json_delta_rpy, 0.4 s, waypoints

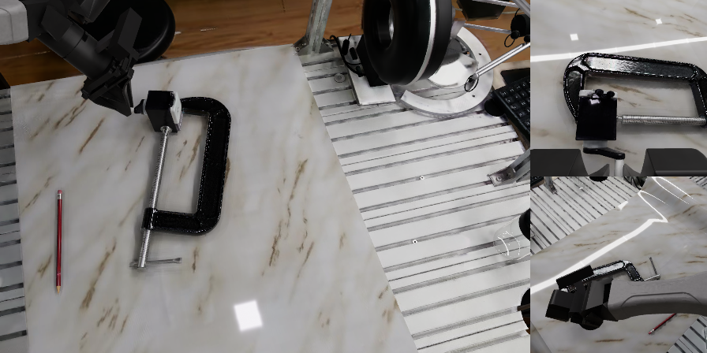R 408 249 81, 59 -32 -74, -30 -94 17, 15. Camera 482 -291 819, 17 42 -89, 96 -25 7

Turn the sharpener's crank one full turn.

{"arm": {"position": {"x": 6.4, "y": 16.5, "z": 9.5}, "rotation": {"roll": 3.4, "pitch": -3.3, "yaw": -0.1}}}
